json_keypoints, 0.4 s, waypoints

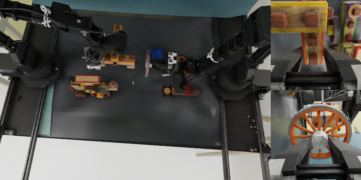R 6 -68 139, 0 100 0, -1 0 100, 27. L 1 146 171, 0 -2 -100, -100 0 0, 31. Camera -307 -14 811, 27 1 -96, 7 -100 1
{"right": {"points": [6.3, -188.5, 138.7, 6.2, -68.4, 115.3, 5.7, -68.5, 162.6]}, "left": {"points": [0.1, 148.2, 291.4, -24.9, 146.2, 171.3, 26.1, 146.0, 171.5]}}

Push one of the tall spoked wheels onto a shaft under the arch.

{"right": {"points": [3.9, -164.3, 137.4, 2.4, -44.2, 127.6, 2.5, -44.3, 147.6]}, "left": {"points": [0.1, 148.0, 291.7, -9.5, 146.0, 171.7, 10.5, 145.9, 171.8]}}
